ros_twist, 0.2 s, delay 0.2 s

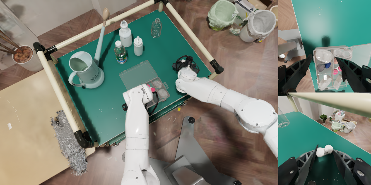R 667 -297 16, 53 -54 -66, -71 -71 0, 52. L 561 69 63, 9 -10 -99, 99 -8 9, 72. Camera 390 166 940, 25 -13 -96, -49 -87 -1

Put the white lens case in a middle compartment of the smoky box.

right_twist: {linear: {x: -0.037, y: 0.095, z: 0.164}, angular: {x: 0.53, y: 0.22, z: -0.22}}
right_gripper: {position: 0.010}
left_twist: {linear: {x: -0.019, y: 0.042, z: 0.129}, angular: {x: 0.15, y: -0.16, z: -0.35}}
left_gripper: {position: 0.072}
